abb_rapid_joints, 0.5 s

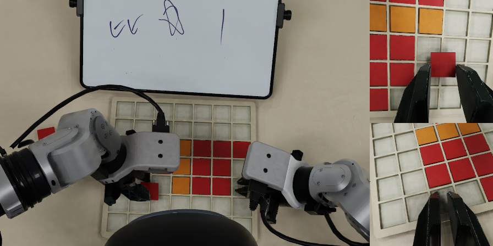R joints -25 -66 37 -13 33 24 39, 253 -102 14, 22 68 -70, 95 -30 1, 8. L joints -70 42 -66 -3 -27 52 -57, 253 37 29, -13 -39 -91, -99 4 13, 24. Camera -4 7 864, 39 -3 -92, -4 -100 2
T_ROB_R: MoveAbsJ [-25.0,-65.6,36.9,-12.9,33.4,24.1,38.9], vmax, fine, tool0;
T_ROB_R: g_MoveTo 8.4;
T_ROB_L: MoveAbsJ [-70.0,41.8,-66.3,-2.6,-26.5,51.8,-56.7], vmax, fine, tool0;
T_ROB_L: g_MoveTo 24.3;

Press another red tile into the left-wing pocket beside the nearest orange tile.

T_ROB_R: MoveAbsJ [-25.5,-65.5,37.5,-12.8,33.5,25.2,39.6], vmax, fine, tool0;
T_ROB_R: g_MoveTo 8.1;
T_ROB_L: MoveAbsJ [-72.6,36.8,-68.0,3.7,-25.2,51.0,-58.4], vmax, fine, tool0;
T_ROB_L: g_MoveTo 12.6;
